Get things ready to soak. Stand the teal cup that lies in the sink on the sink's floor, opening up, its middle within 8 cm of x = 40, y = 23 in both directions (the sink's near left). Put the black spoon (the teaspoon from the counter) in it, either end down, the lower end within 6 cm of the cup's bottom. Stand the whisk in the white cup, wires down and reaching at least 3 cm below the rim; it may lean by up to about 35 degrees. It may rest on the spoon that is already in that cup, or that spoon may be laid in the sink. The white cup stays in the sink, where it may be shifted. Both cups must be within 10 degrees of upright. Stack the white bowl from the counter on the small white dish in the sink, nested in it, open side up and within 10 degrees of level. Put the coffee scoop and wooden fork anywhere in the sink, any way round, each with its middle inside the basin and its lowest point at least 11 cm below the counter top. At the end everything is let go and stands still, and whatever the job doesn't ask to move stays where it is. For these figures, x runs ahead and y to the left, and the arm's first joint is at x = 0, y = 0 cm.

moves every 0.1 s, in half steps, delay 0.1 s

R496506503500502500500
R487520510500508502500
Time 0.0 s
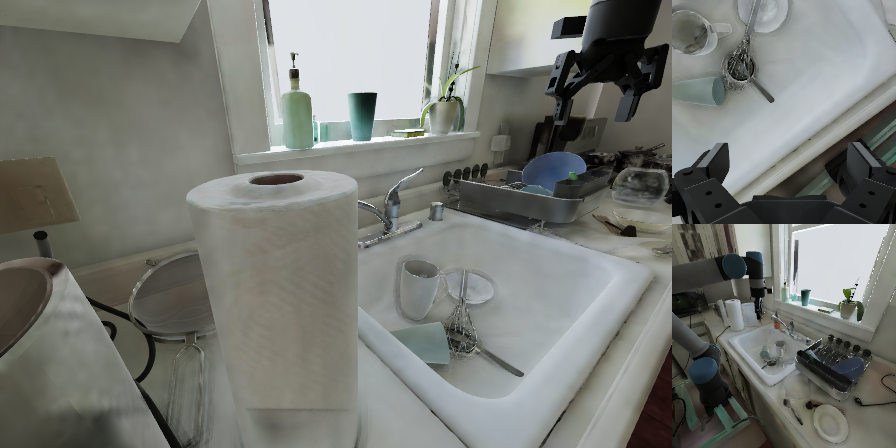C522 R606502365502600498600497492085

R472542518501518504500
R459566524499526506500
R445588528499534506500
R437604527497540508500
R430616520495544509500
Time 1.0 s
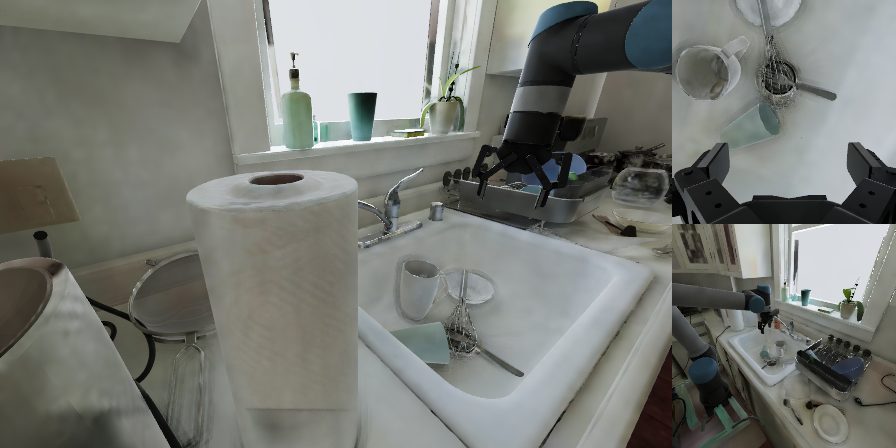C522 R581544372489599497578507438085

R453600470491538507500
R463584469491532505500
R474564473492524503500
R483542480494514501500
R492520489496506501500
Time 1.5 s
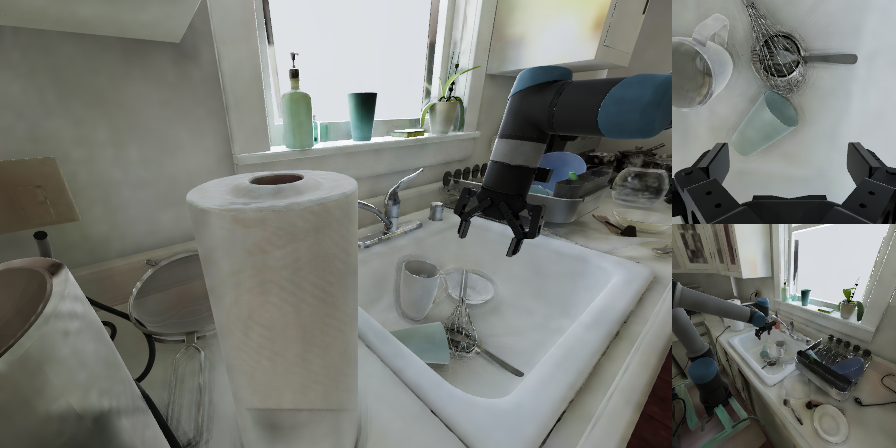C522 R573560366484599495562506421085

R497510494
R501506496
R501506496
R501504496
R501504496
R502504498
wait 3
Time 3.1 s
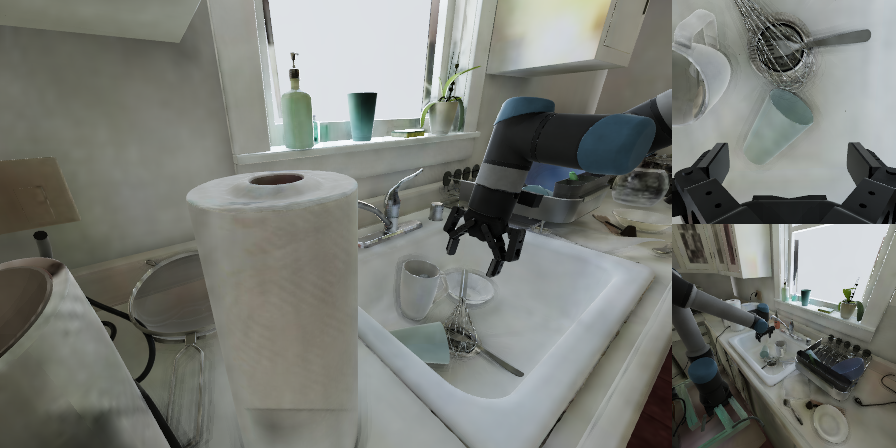C522 R565573367481598496543505410085

R451584497497544507500
R452586491495546507500
R456582486495544507500
R461576483495540507500
R467566481495536507500
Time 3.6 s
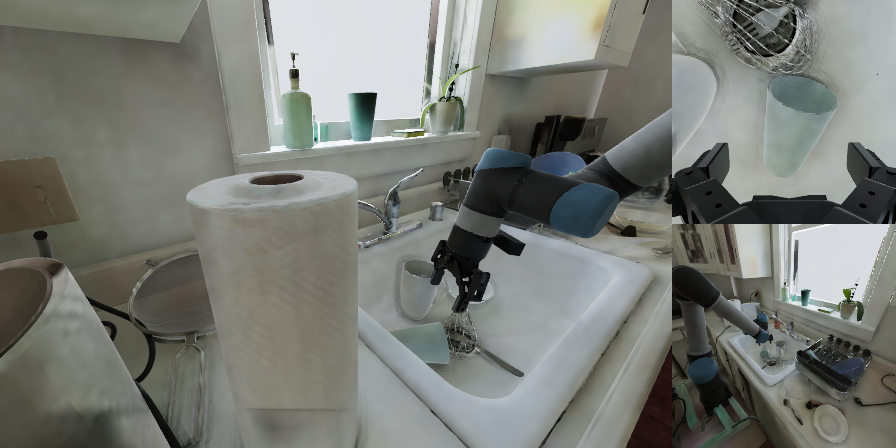C522 R555592365476597500510503401085

R473556482495530507500
R479542483495524505500
R486526490498514502500
R493510495498506502500
hold
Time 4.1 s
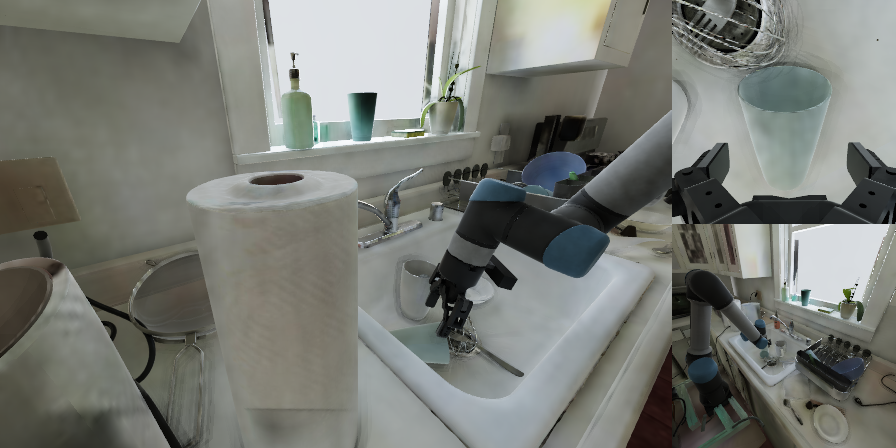C522 R551600362473596501493500400085

hold
hold
hold
R496510503
R492522503
R490532503
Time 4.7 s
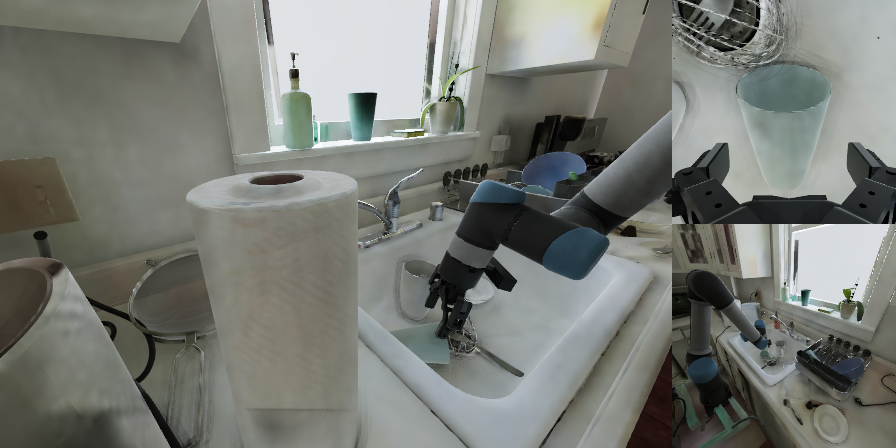C522 R551602362472596501493499400085

R488532504
R488530504
R487530506
R491520505
R490522503
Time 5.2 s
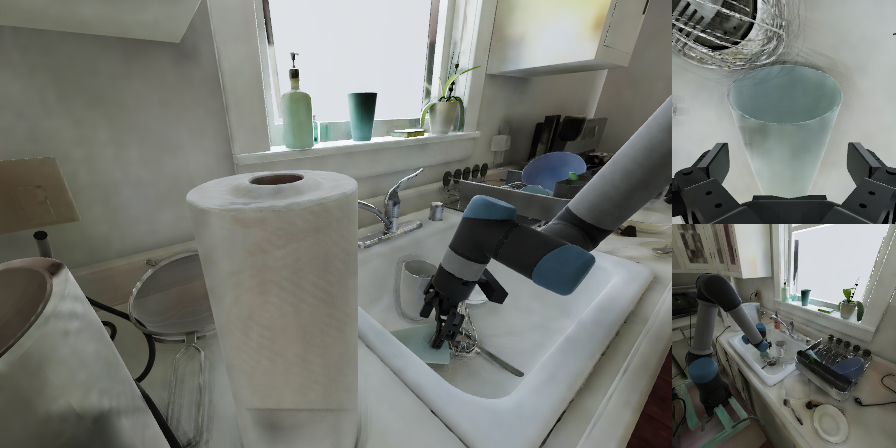C522 R549609363472596501493499400085

R492524503
R490530503
R490528503
R490524501
R490524503
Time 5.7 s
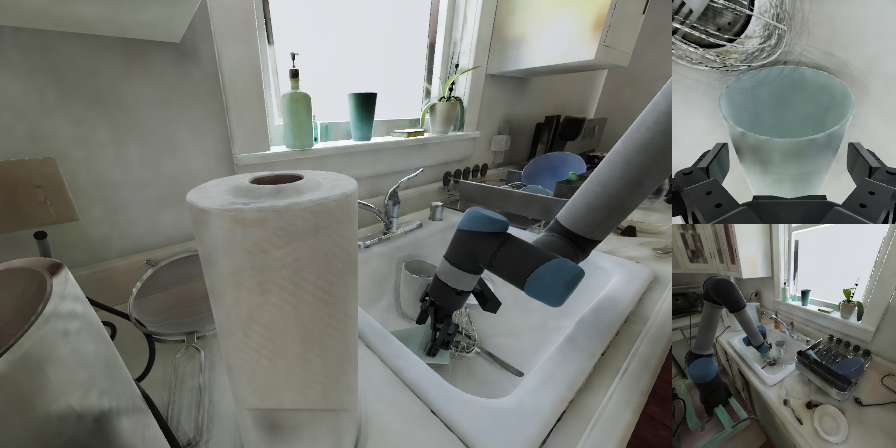C522 R547615363472596501493499400085

R492520503
R492518503
R494508503502502500460
R496502503502502500460
R498498502502500500460
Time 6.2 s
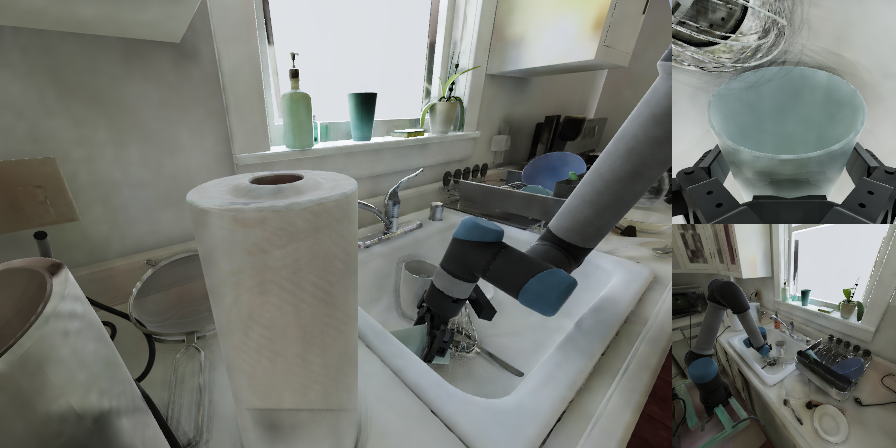C522 R546618363472596502492500400076

R498500502500500500460
R498500502500500500460
R498500502500500500460
hold
hold
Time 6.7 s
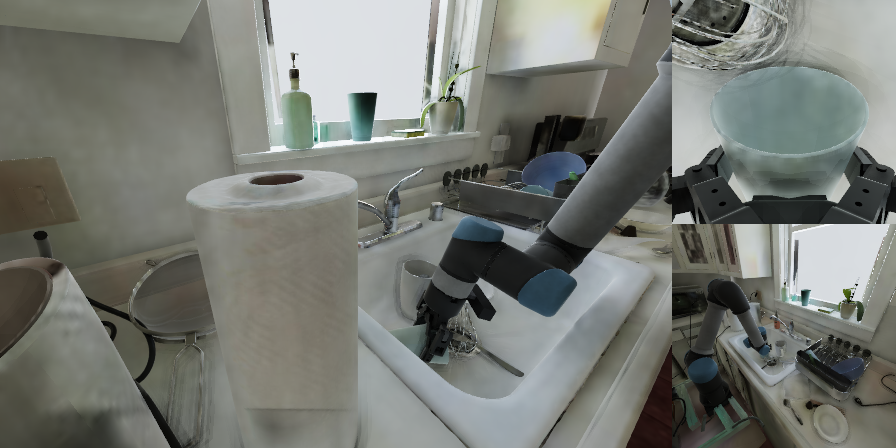C522 R546618363472596502493500400076

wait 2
R500488500
R500476500
R500466500
R500466500
R500466500
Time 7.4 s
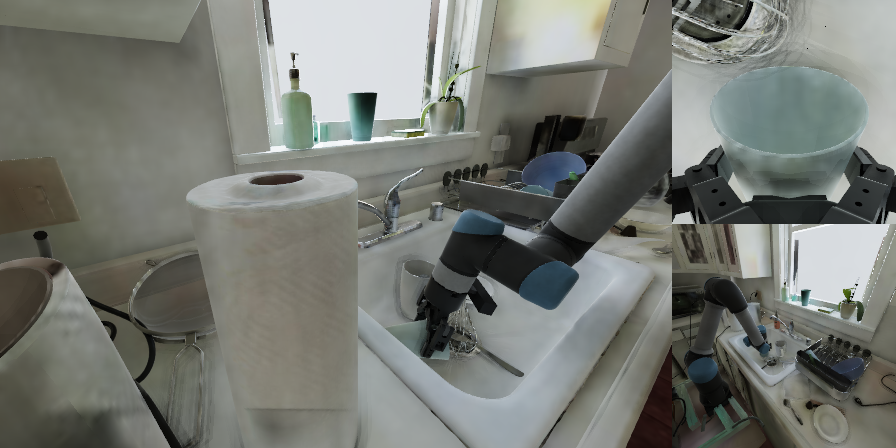C522 R546613363473596502493500400076

R500476500
R500488500
hold
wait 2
R505492495489512495490
R511488490478524491490
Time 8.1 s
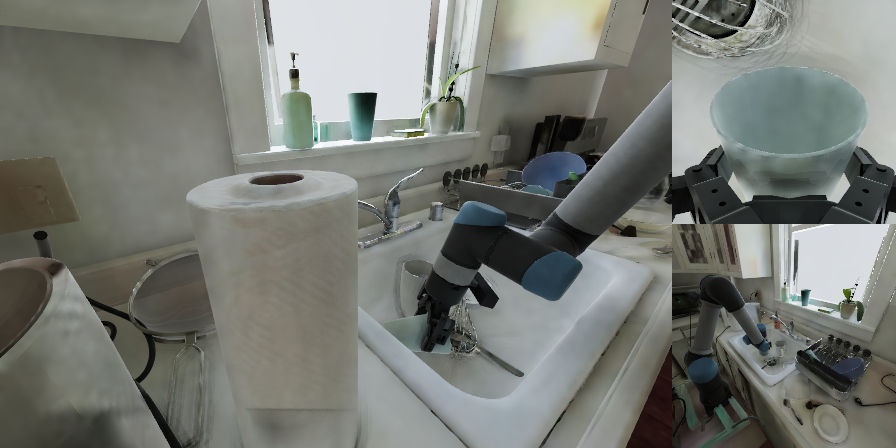C522 R546611363473596501492499400076

R513484490470532488490
R513484490470532488490
R513484490470534488490
R513484490470534486490
R513484492470534486490
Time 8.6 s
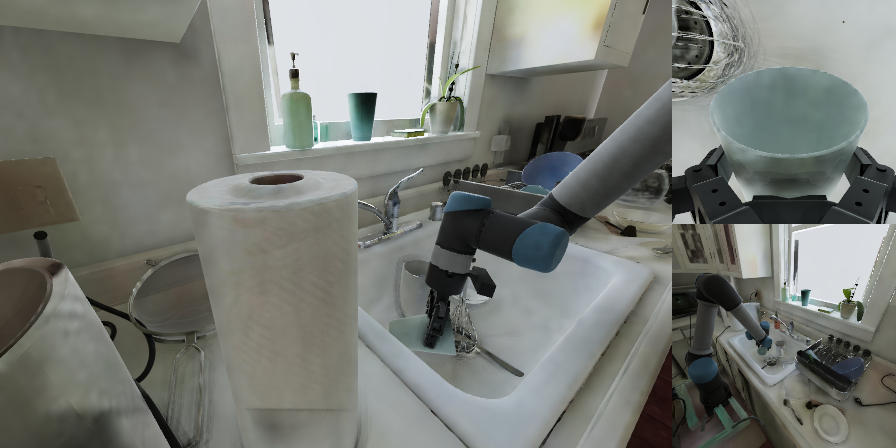C522 R549608360481597483465478409076

R513482492470532488490
R513482490472534488490
R513484490472534488490
R511486490470534488490
R511486490470534488490
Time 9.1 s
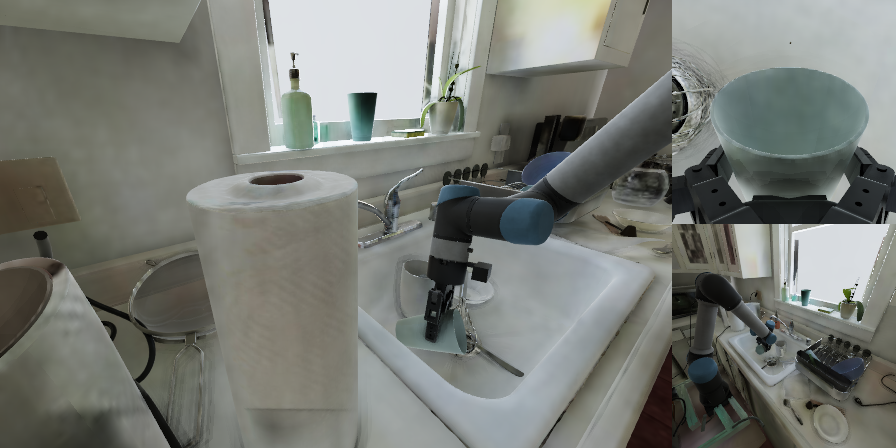C522 R552604357485593465441463428076

R511486490470532488490
R511490490470532486490
R510492488470532488490
R510494486470534486490
R510494486470534486490
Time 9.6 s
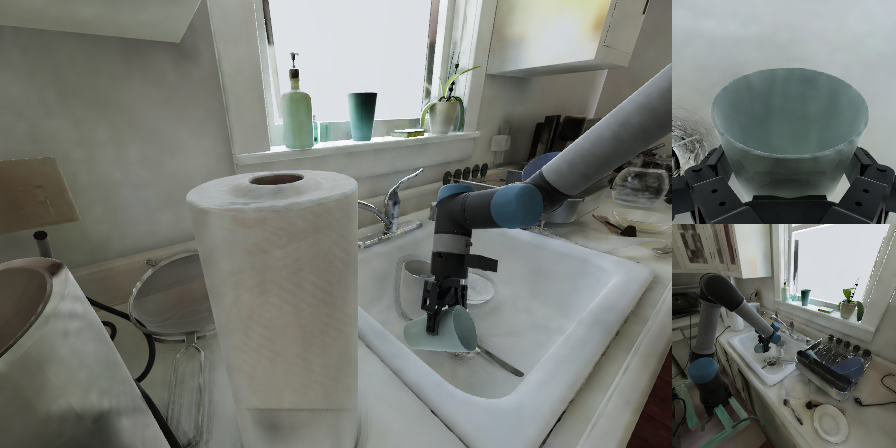C522 R555602354482584449422456455076

R508496487470534486490
R508498487470534488490
R508500485470534488490
R508502485468534486490
R508504483468534486490
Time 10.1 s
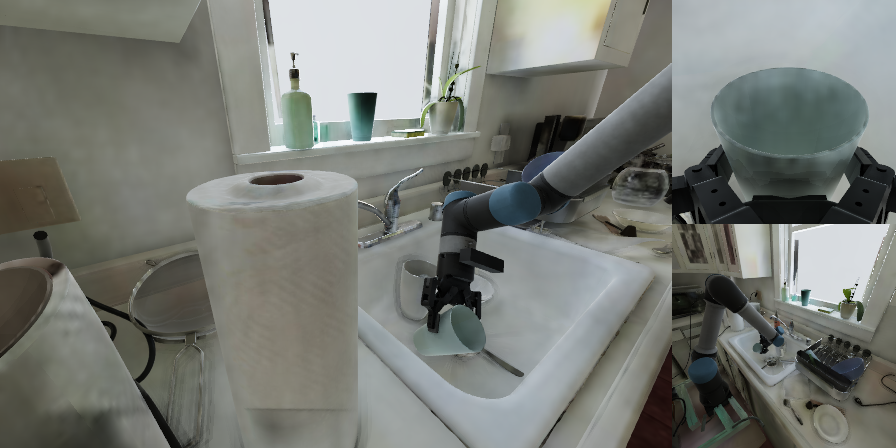C522 R557601351475572436410458488076

R508506483468534486490
R508506483470534488490
R507506481470532486490
R507506481468532486490
R505508481468532486490
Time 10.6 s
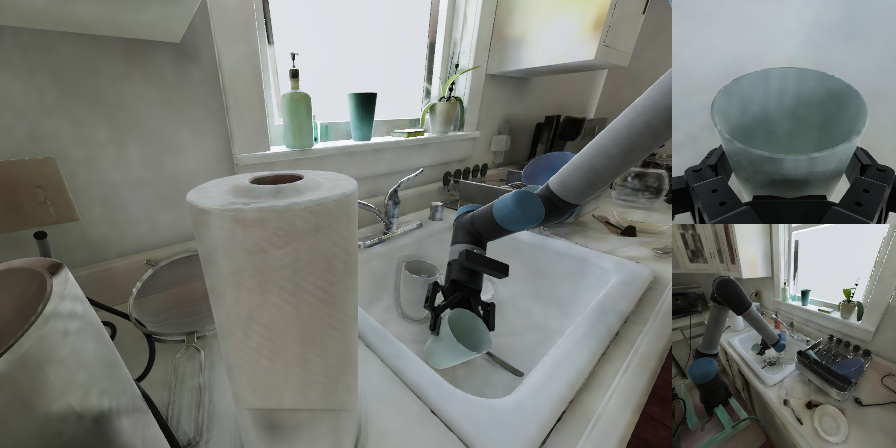C522 R558602348464559428407469520076

R505508481468534486490
R505508481470534486490
R505508481468534486490
R505508481468534486490
R505508481468534486490
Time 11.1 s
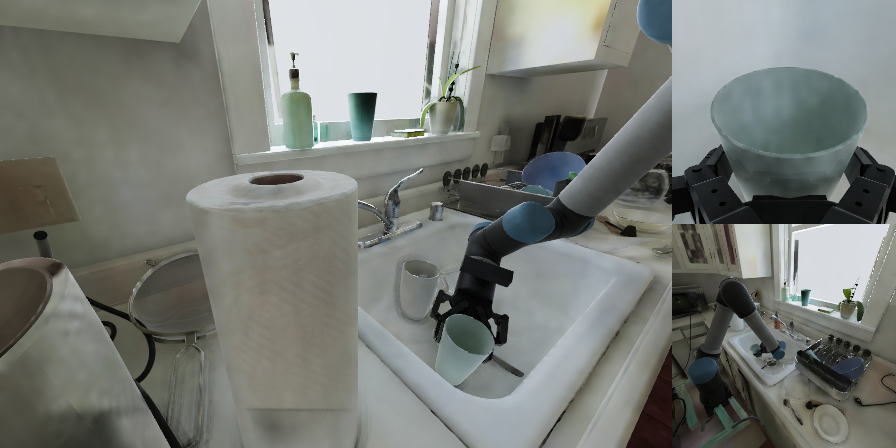C522 R559603344450546426414487549076

R494510489474530490490
R483516496478524491490
R484512502487514496514
R494508501493506497509
R500502500500502500509
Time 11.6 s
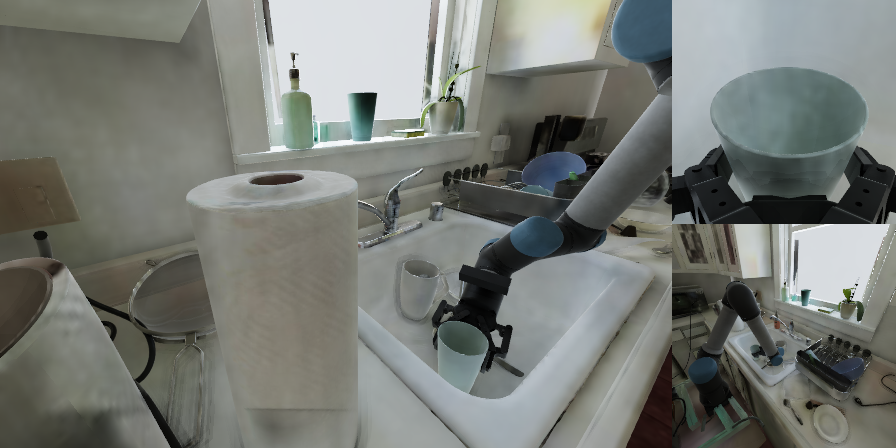C522 R557605342441538429423500563080

R502502500500500500505
hold
hold
hold
hold
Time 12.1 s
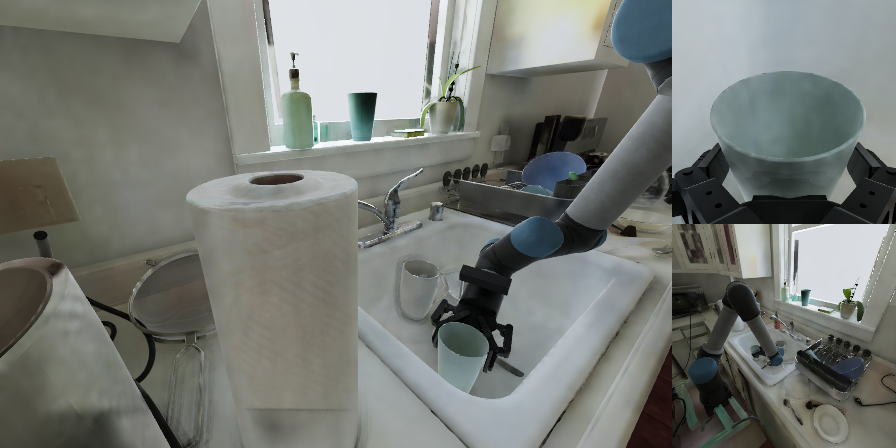C522 R557605342441538429423500563085

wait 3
R507500509
R515498518
R520496525
R522496525
R522496525
R522496525
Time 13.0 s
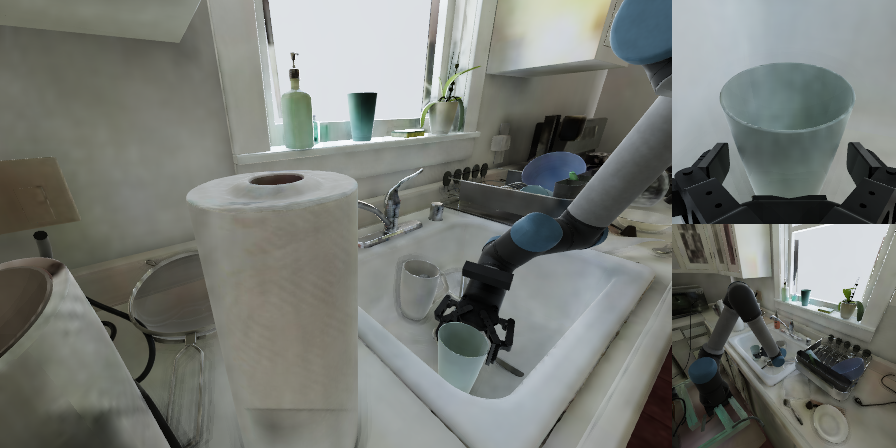C522 R561605347441538429423500564085

R520496525
R513498518
R514496516502500498500
R518492516503500495500
R525488521505500495500
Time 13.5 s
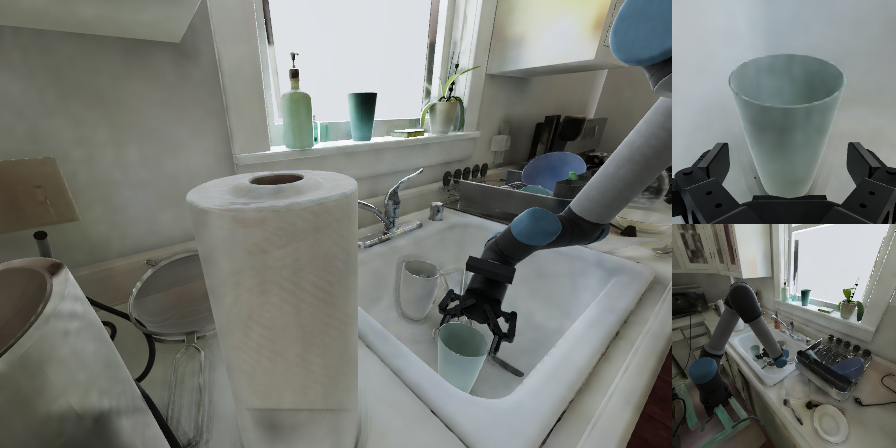C522 R565604352441540429423500564085

R525486521507498495500
R523486521508498497500
R516488514
R518488512509500495460
R522484509513500492460
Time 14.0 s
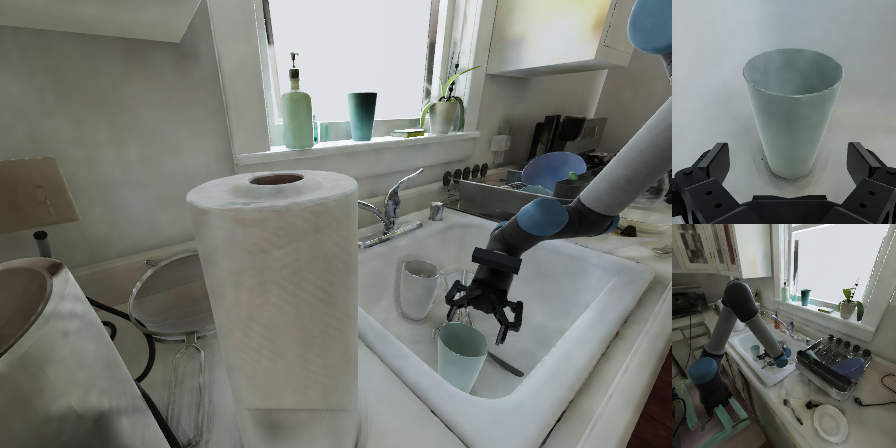C522 R570602355443544431422499563083

R528482510518498487460
R526482510517498490472
R523480509517498490486
R523478507515498492500
R523476507515498492500
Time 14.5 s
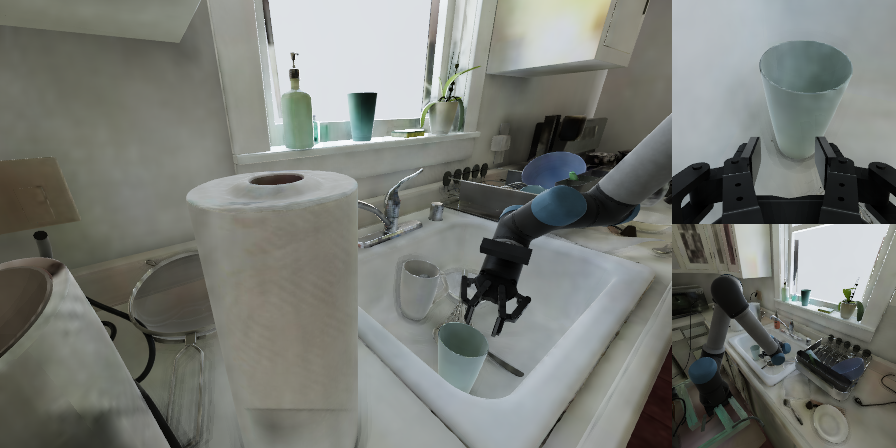C522 R575598357448557437422497562041

R523476507515498492500
R523474507515500492500
R515482504509500495500
R507492503
hold
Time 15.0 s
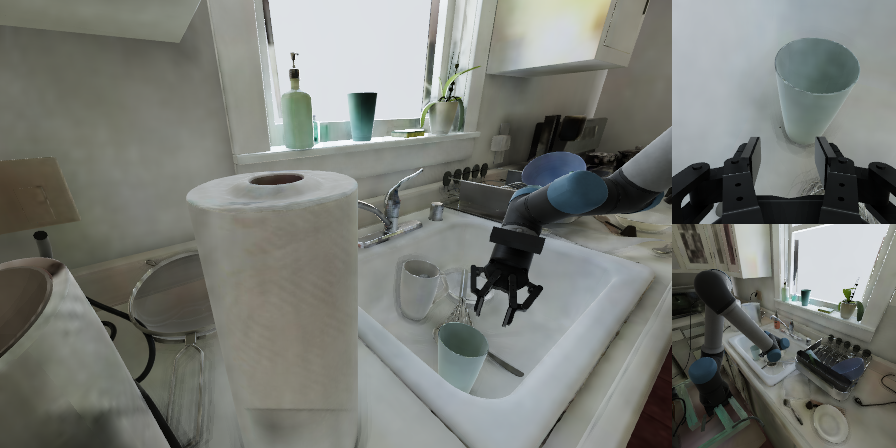C522 R579594358451565441421496561041

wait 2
R504504512505496495500
R516518542518490485500
R531532587537482474500
R541538633553476462500
R545530671564478456500
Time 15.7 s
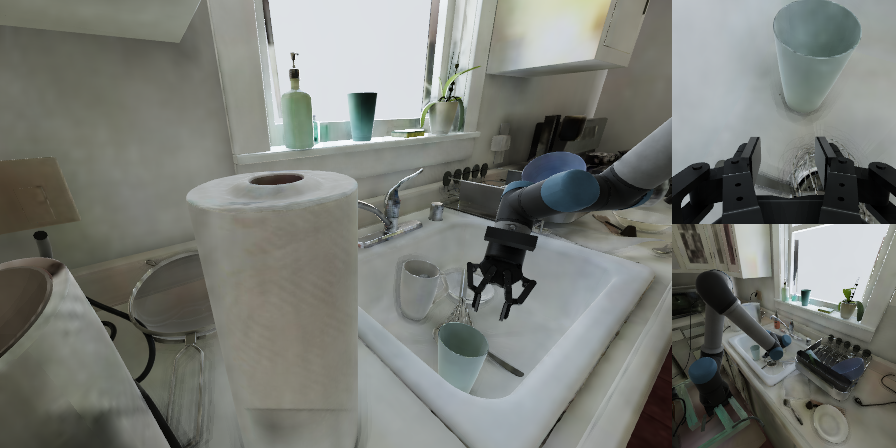C522 R584599371466581452415496553041

R542512692568482454500
R533490689567490458500
R521476659556494466500
R511478605537498478500
R505488548517498491500
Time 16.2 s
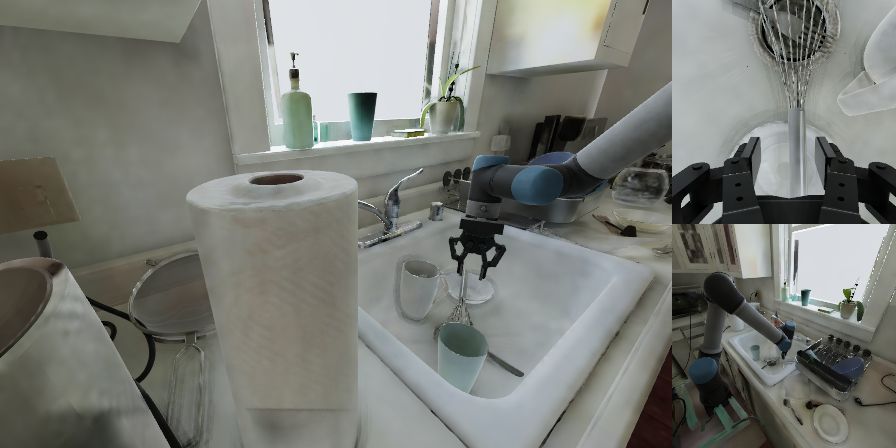C522 R591598409497600493410500545041

R500498512
hold
hold
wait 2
R501510504502500500500
R501522506504500497500
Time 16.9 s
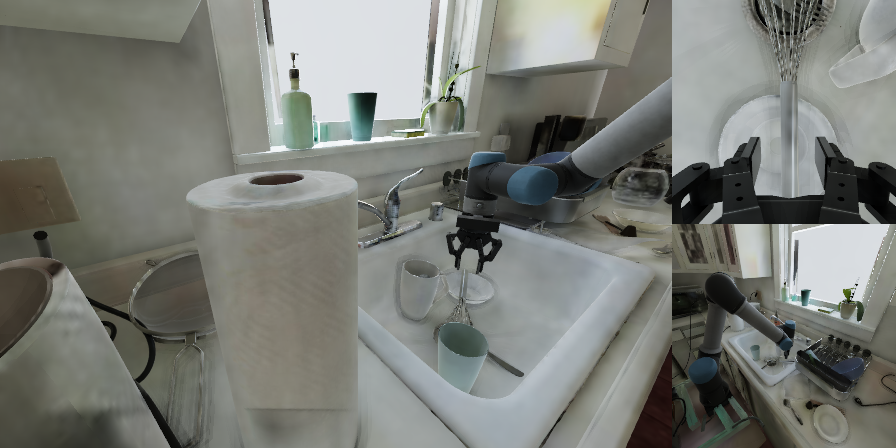C522 R591597411498600495410500544041

R501532508506500497500
R501534508
R503534508504500497500
R503530504
R502530502
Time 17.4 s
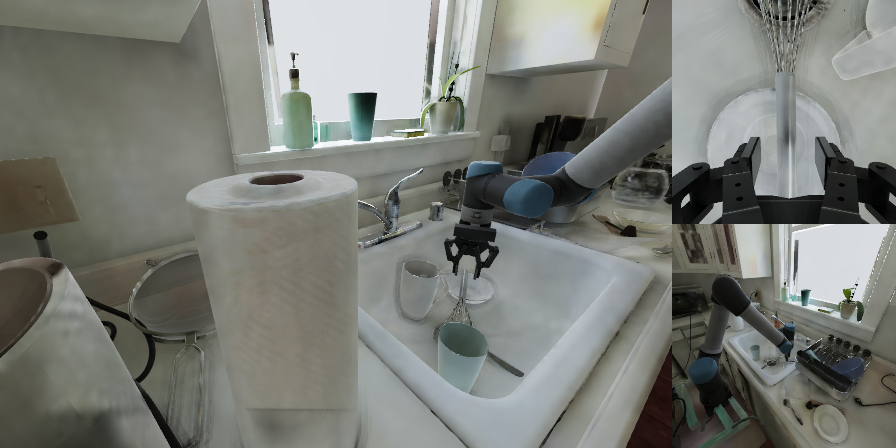C522 R591604413499600499410500544041

R502530500502500500500
R502534500
R502536500
R502536498
R502530498
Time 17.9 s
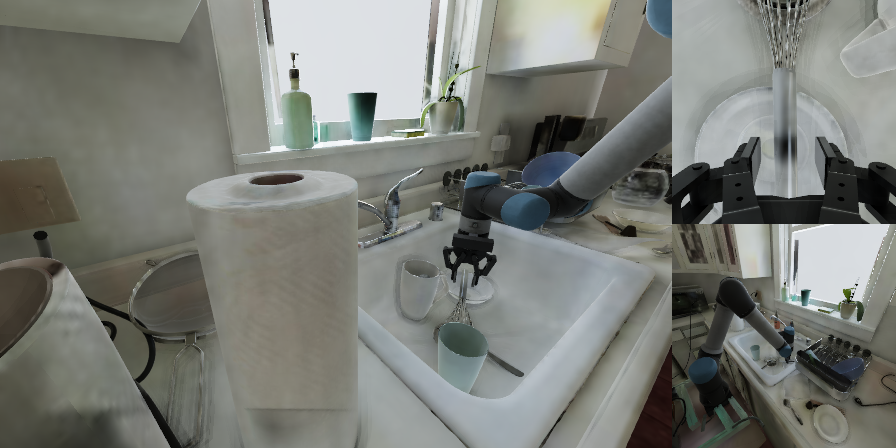C522 R591611413499600500410499544041

R502518498500500498460
R502508498500500498460
R502502498500500500461
R500502500500500500476
R500500500500500500482
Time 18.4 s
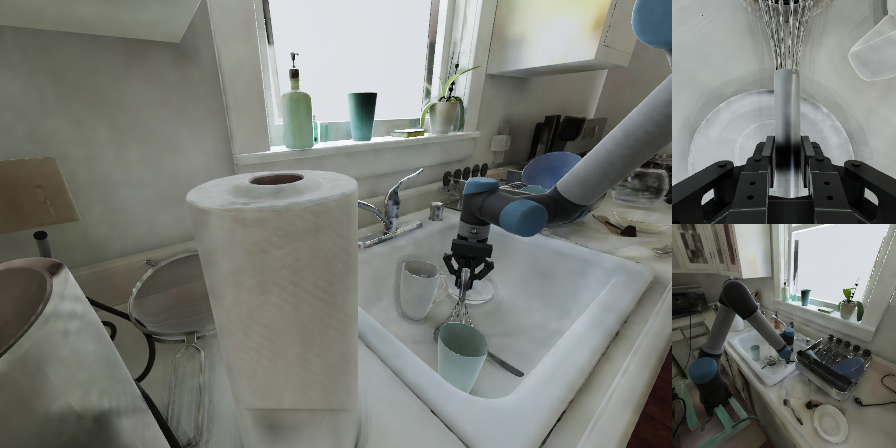C522 R592613413500600500410500544018

R500500500500500500482
R502500498500500500482
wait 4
R500488500
R500476500
R500466500
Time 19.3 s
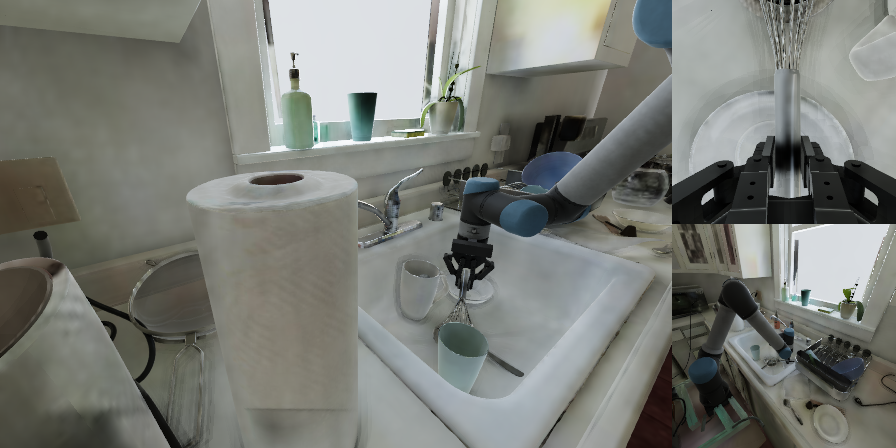C522 R592612413500600500410500544018

R500464500
R500464500
R500466502
R498466502
R498466502
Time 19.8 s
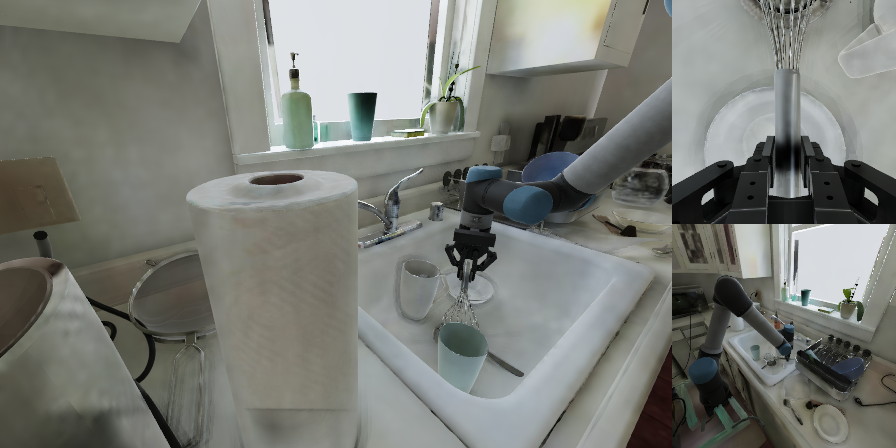C522 R592605413500600500410500544018

R500476502
R500488502
hold
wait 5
R496494501500496502490
R488476502505490509490
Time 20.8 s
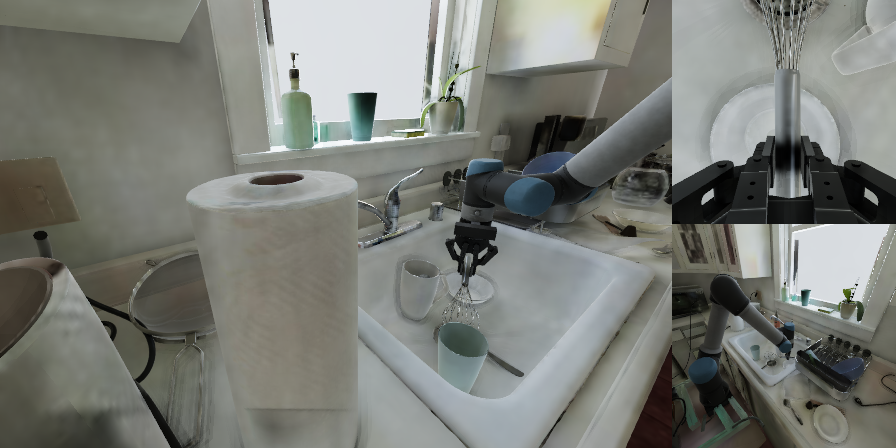C522 R592601413500600500410500544018

R474452502515478518490
R462424501524468527490
R451402499533456530490
R445380494541448532490
R441366484549442533490
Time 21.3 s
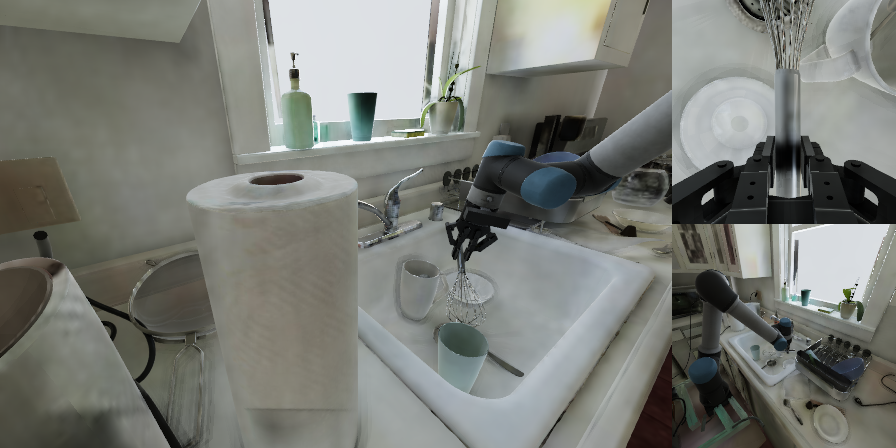C522 R583584413479596516404476516018

R444354474555438532490
R446350463561438528490
R451352455564438523490
R456360446565444517490
R465376442561450513490
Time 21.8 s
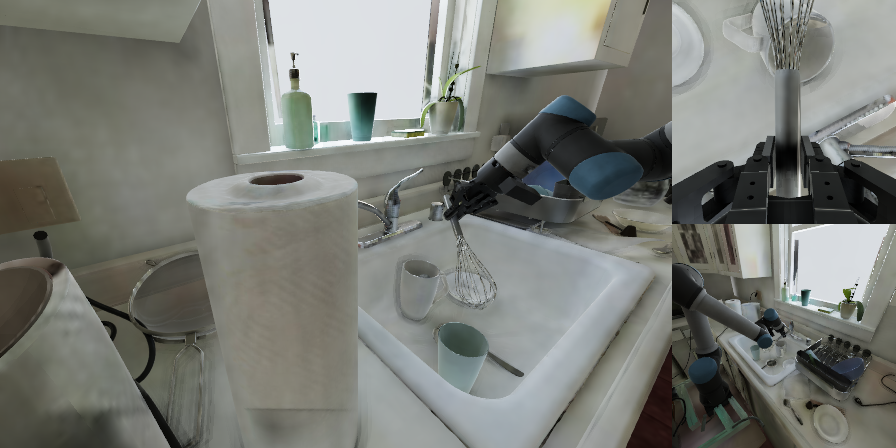C522 R571550405446575539418464456018

R472396445554458508490
R481424454541468506490
R488454469527480504490
R496482484510492503490
R499498496
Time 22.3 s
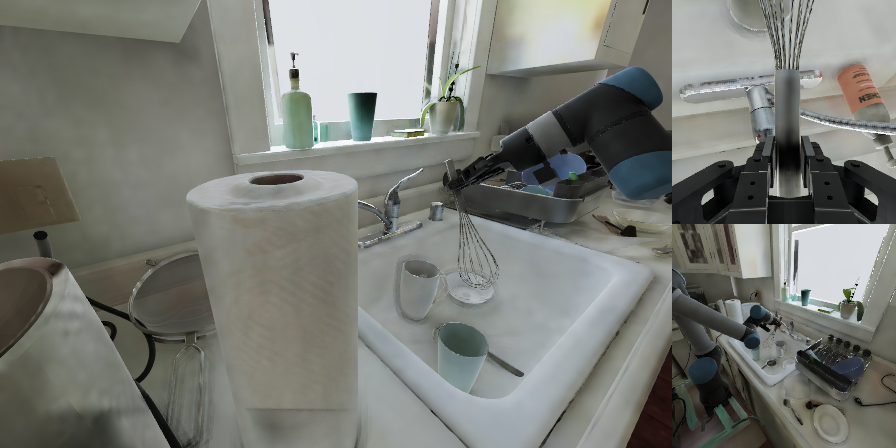C522 R566534396433559545433477430018

hold
hold
hold
R491496505511492506490
R481492511522482513490
R474488514529476518490
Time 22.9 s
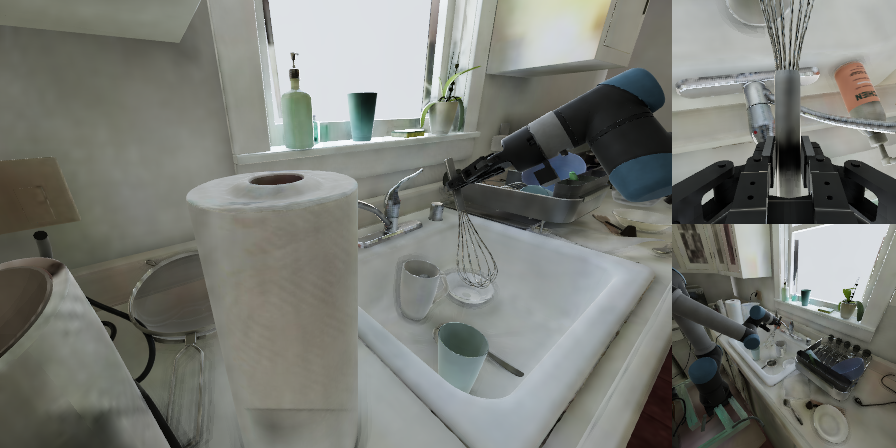C522 R565533396429554545436479426018

R473490512529476518490
R473490512529476518490
R473490512529476518490
R474490514527476518490
R472488514527478518490
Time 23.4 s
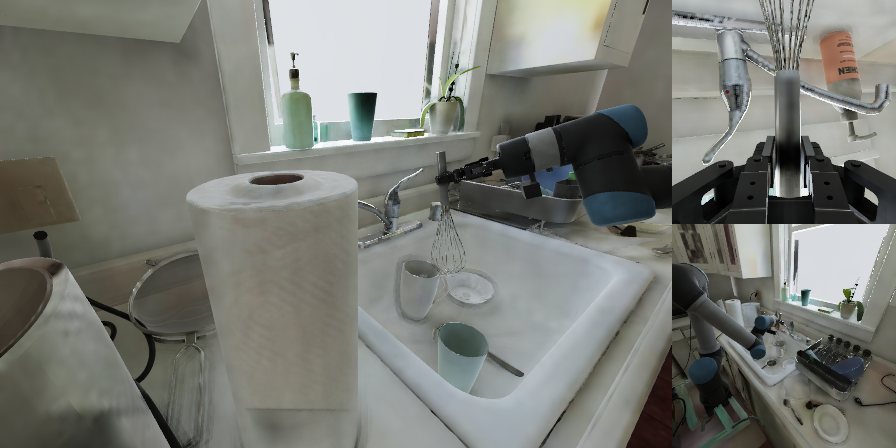C522 R559530399415533540455490412018

R474496514527478518490
R473500512527480516490
R485516508516486510490
R493526505507494503490
R500534502
